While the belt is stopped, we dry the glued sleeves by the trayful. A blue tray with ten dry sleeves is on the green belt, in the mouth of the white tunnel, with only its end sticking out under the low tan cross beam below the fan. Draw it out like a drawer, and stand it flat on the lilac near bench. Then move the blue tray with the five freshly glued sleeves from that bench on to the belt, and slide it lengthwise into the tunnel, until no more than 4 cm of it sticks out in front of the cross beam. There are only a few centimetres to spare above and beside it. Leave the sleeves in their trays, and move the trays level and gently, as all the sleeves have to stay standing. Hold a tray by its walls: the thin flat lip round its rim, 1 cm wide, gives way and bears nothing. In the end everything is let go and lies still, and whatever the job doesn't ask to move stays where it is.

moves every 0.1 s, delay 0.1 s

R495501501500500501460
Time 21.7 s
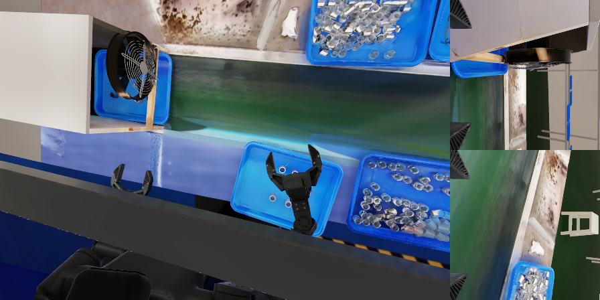C608 R494694232479560577597504523108e485679110 L357691213517527595598500482109e339639075

R491503503500500501460
R480505506499501503460
R472507508499501504460
R466506510500500505474e493506509
R465507510499500506484e493505510
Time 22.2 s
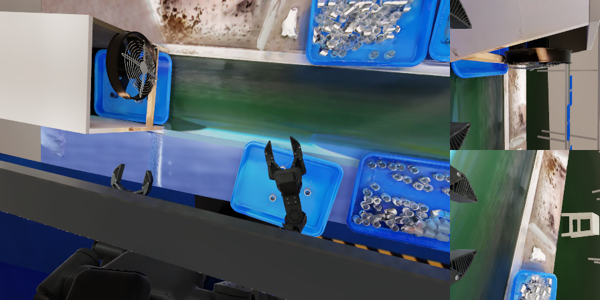C608 R486697235478560577597509521056e482681113 L357691213517527595598500482109e339639075

R466508510498500505494
R465508511499500505500
R464508511499500506500
R465509510498501506500
R465508511498501505500e488505511
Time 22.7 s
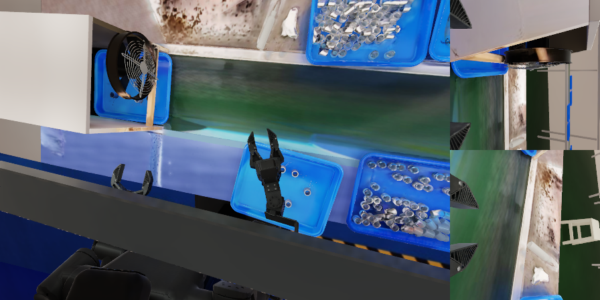C608 R470701241473560576596518520046e476684119 L357691213517527595598500482109e339639075

R464508511498500505500e491504510
R467509510498500505500
R465509510498500505500
R464509510497501505500
R464508510497501505500
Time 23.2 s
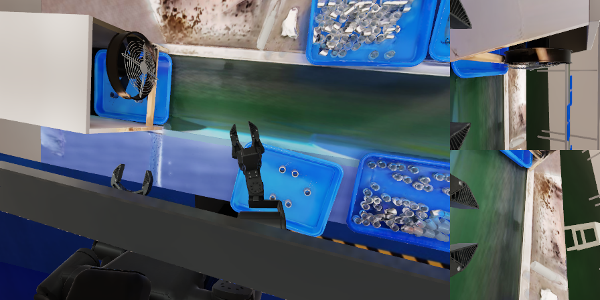C608 R453706246470560574595527517046e469686125 L357691213517527595598500482109e339639075

R467508511497500505500
R466509510496500505500
R467509511496500504500
R466509511496500504500
R466508511496500504500
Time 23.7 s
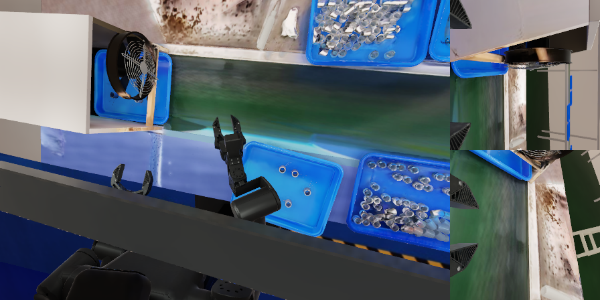C608 R436711252465562571592536514046e468687132 L357691213517527595598500482109e339639075

R466509510495500504500
R466509510495500504500
R466509510495500505500
R465508510495500504500
R466509510494500504500e501499526
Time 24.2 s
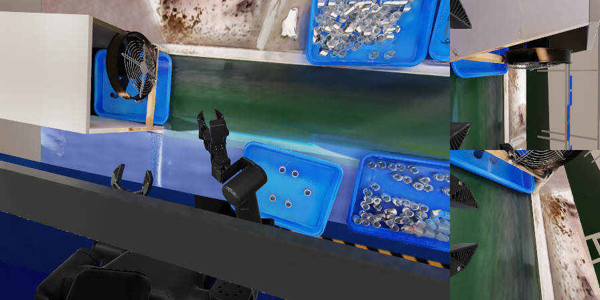C608 R420716257461565565589544509046e466688142 L357691213517527595598500482109e339639075

R465508511494499504500e501498528
R468510511494499503500
R466508511494499503500
R465508510493500504500e498495529
R466508511493500504500
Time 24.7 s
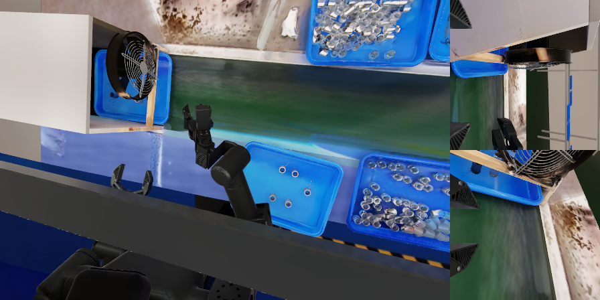C608 R403720263456568558585552504046e465686155 L357691213517527595598500482109e339639075

R468510510494499502500
R466508510494499503500
R466508510493499503500e499488533
R469508511493500503500
R474508510495500502500
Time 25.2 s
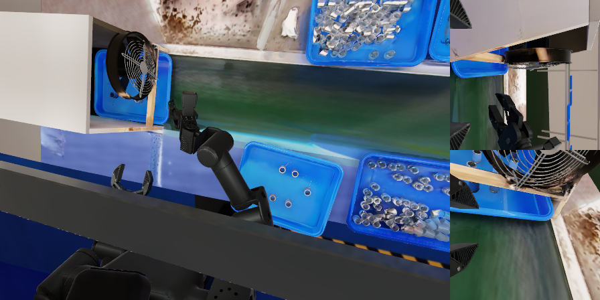C608 R386725268450572549581559497046e464682169 L357691213517527595598500482109e339639075

R479505507496499502500
R483504505497499501500
R486503506498500501500
R487503504498500501500
R490502503
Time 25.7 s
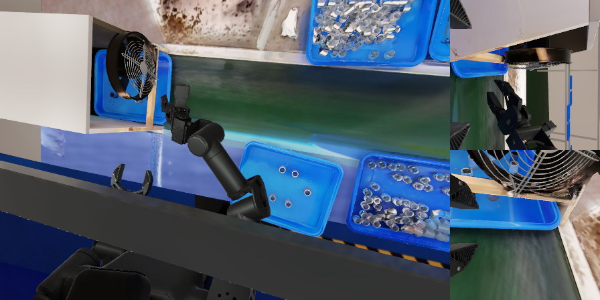C608 R377728271448573544579561493046e462677179 L357691213517527595598500482109e339639075

R492501503499499501500
R493501502e504492513
R495501503499500500500e505491514
R496502503
R495502503499500500500
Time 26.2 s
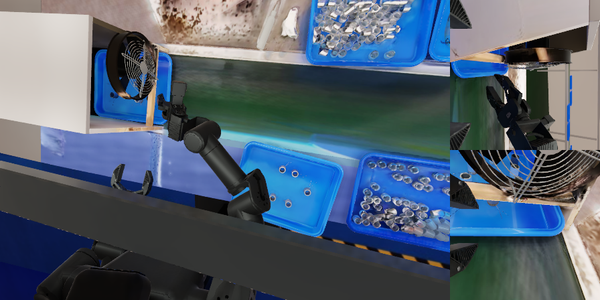C608 R373729273446573542578562492046e463674184 L357691213517527595598500482109e339639075

R494501502
R496500501e503493509
R499499501e506494508
R502501502
hold
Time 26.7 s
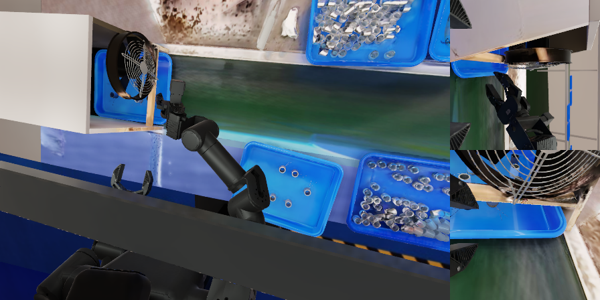C608 R371729273446573542578562491046e463672187 L357691213517527595598500482109e339639075

hold
hold
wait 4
R498503500
R495505500
R489512499499500500484 Le476497504
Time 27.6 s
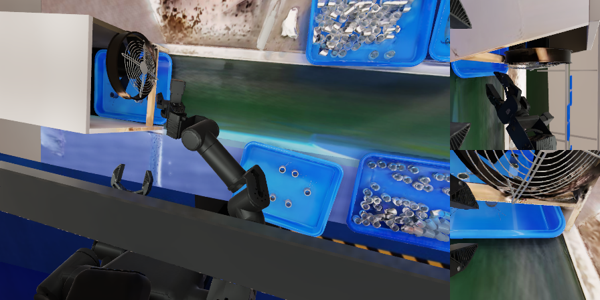C608 R371730274446573542578562491046e463671187 L357691213517527595598500482109e338639075

R484516499500499500485e490491509 Le468496506
R485520499500499500484e492488514 L503501499
R489521500501499499492
R494517501 Le476496506
R495511499 Le471496508
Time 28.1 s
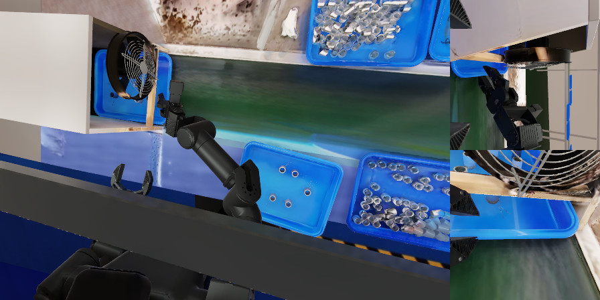C608 R365739274445573541577563490028e459667191 L357691213517527595598500483109e332638076

R497505500500499499483 L502500500
R499502500500499499483
R500501500500500499487
R499500500500500500495
R499501500500500500489 Le486498505
